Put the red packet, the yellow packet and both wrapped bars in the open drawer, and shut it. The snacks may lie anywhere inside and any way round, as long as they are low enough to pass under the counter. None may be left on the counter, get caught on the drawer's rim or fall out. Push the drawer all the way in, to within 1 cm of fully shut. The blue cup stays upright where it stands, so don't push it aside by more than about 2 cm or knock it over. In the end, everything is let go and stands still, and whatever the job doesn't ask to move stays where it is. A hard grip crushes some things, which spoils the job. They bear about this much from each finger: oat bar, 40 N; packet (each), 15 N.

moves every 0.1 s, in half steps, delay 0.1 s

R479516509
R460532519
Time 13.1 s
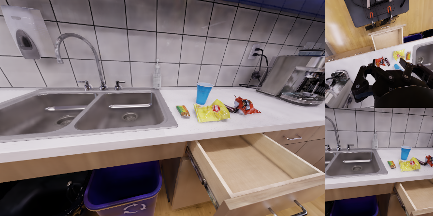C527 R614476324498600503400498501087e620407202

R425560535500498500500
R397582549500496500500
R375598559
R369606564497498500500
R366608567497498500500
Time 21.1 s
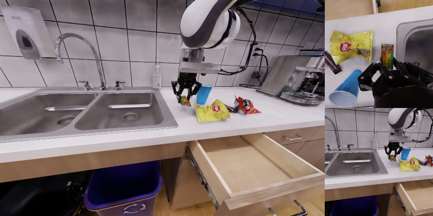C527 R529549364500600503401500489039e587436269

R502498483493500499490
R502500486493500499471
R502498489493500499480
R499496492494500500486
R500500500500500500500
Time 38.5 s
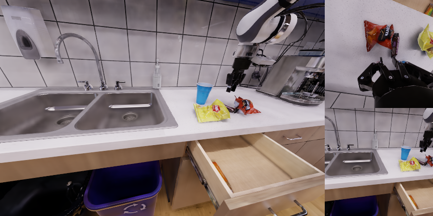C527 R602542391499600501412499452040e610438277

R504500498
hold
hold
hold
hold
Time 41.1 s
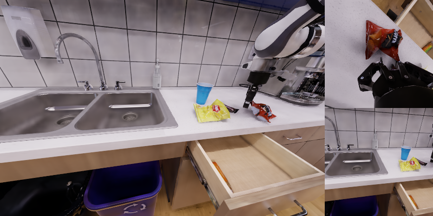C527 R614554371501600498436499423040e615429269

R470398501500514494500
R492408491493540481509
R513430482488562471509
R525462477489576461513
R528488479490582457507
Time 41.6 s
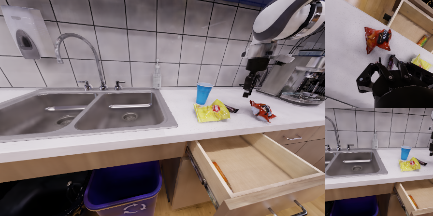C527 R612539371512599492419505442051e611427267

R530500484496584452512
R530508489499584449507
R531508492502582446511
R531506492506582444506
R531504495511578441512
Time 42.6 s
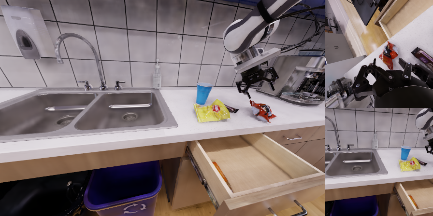C527 R623538365555576466431564534083e596441276

R509506502503516484500
R507504501501508493500
R506502500
hold
R501502496
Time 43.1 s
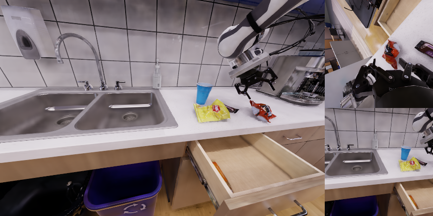C527 R624538365558573464439568540084e594445279

R500504497
R498504496
R498504499
hold
hold
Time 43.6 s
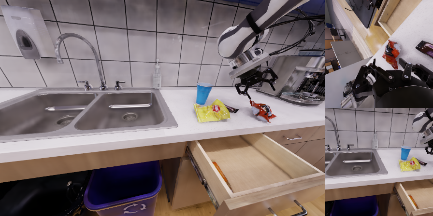C527 R624539365558573463439569540084e594445279

hold
hold
R496506507508512512500
R495510515516526524500
R501540514514530520500
R508564515509530511500
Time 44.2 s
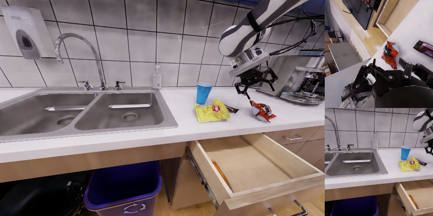C527 R624539365552576462438565544084e594446279

R512578508503520500500
R509582502500512494500
R508574497497508492500
R511562494497506492500
R514548493498504493500
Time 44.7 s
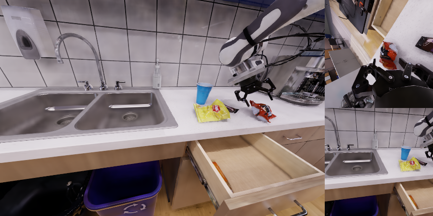C527 R627552364549575456443566548084e596453284

R518538492498504493500
R517522496501504496500
R513510500504504495500
R509504505505504497489
R508500507505504497489
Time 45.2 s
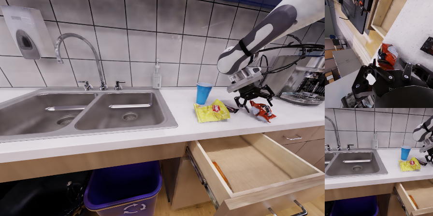C527 R628556362551573453444569547083e596457285

R505500507504502498492
R506502505
R506502505
R505502504
R502504504
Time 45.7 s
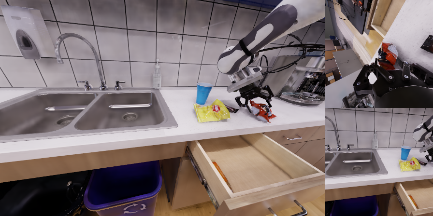C527 R629556362551573454446569548073e596457285

R499504504
R497504503
R497502503
hold
hold
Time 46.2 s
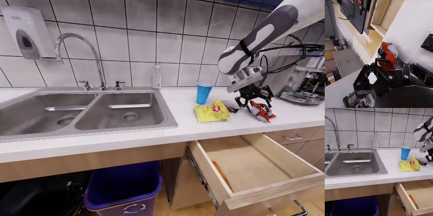C527 R629557363551573454446569548073e596457285

hold
hold
R500500500500500500490
R500500500500500500490
R500500500500500500493
hold
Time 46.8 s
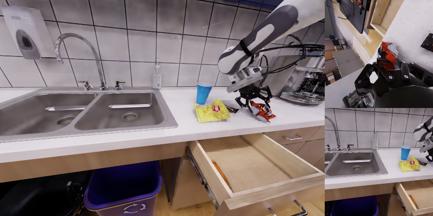C527 R629557363551573454446569549063e596456285

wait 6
R501470490
R503438481
R504416474
R506400466
R505418460
R505444460
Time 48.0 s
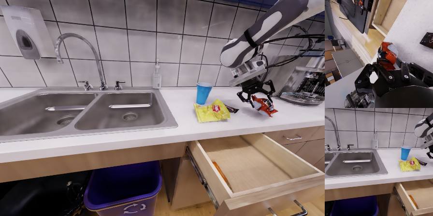C527 R629547364550575456445566551063e597452283

R504470461493500499500
R506484466491498498500
R505488470493498496500
R505488473493498496500
R504484477494498498500
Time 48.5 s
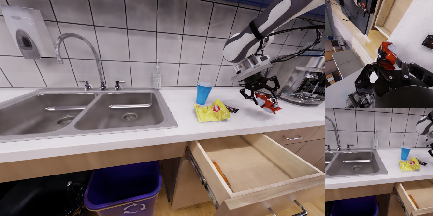C527 R630545361550574455446567550063e597448281

R503484484
R502488491
R503494497
hold
R502504501
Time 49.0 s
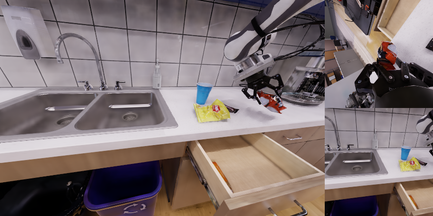C527 R630542359551573454446568549063e597446280

R500504503
R499504504
R499504504
R499504504
R500504506
R499504504
R500504506
R499504504
R500504506
R500504506
R500504506
R499502507
R499502507
R499500507
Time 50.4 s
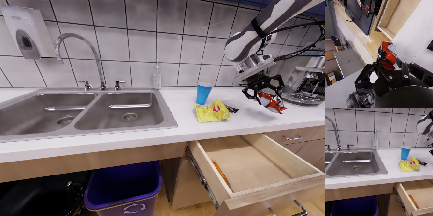C527 R630543358551573454446569548063e597446280

R499500504
hold
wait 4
R479496482502492507500
R458490463502484513500
R424480429504470520500
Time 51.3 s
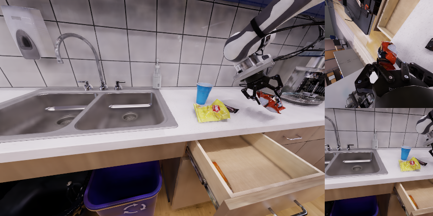C527 R628543359551574456443567548063e596443277

R397468396505458525500
R379458367506450529500
R372454348507444532500
R374460336508442531500
R379468330506440529500
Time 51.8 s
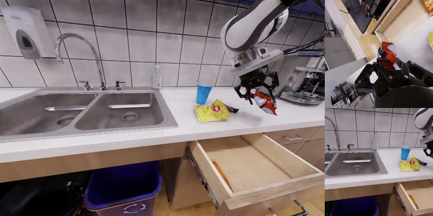C527 R606538346550582473423557530063e595427262

R385492333508438528500
R390514337509434523500
R399550347509436521500
R407576354510436516500
R430606376508446512500
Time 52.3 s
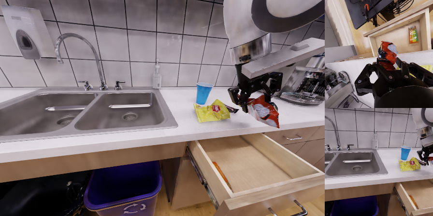C527 R584540326546589495411546502063e599414243

R447626396506458508500
R473642427505476507500
R489652451502488504500
R500660469
R504664480
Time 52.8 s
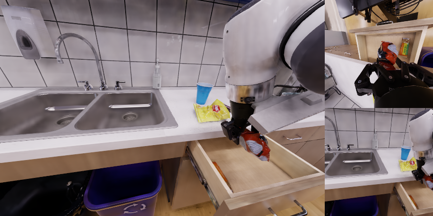C527 R574562313542590509412543482063e594416243

R506648487
R505628494
R501598498
R498574499
R498544499
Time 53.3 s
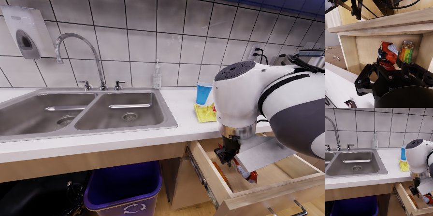C527 R575588311542590507412543480063e583428257

R498524496
R500508494
R501502493
R502500491
R503500490
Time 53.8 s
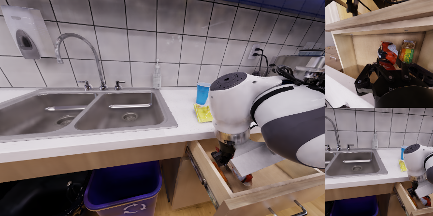C527 R574590312542590508412543481063e581431260

R503502487503502503519
R505502485500502503519
R506500487499502502516
R505498491499500502506
R503496497
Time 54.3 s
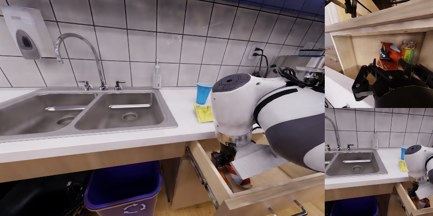C527 R575591311542591508411543482082e581431259

R501496498
R500494500
R500494500
R500494500
R500494500
R500496500
hold
